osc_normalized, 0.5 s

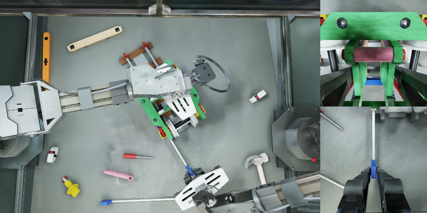R -107 -101 50, 22 13 -97, 52 -85 1, 9. L 112 -32 102, 0 0 -100, -85 -53 0, 53. Camera -4 0 845, 13 -1 -99, 1 -100 1

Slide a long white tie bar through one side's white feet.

[0.006, 0.006, 0.018, 0.000, 0.000, 0.000, 1.00, 0.000, 0.000, 0.000, 0.000, 0.000, 0.000, -0.37]
